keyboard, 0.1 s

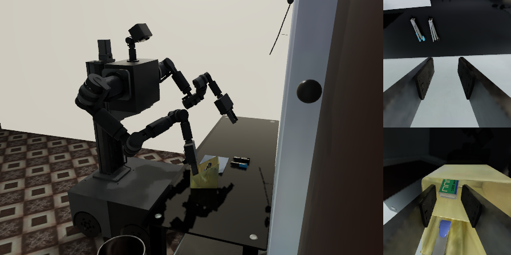R 20 709 1268, 21 95 -24, 5 24 97, 35. L 254 545 1623, 53 82 -20, 36 0 93, 34. Camera 775, 0 34 94, 100 0 0

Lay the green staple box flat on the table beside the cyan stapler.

R> d1 f1 i1 q1 L> x1
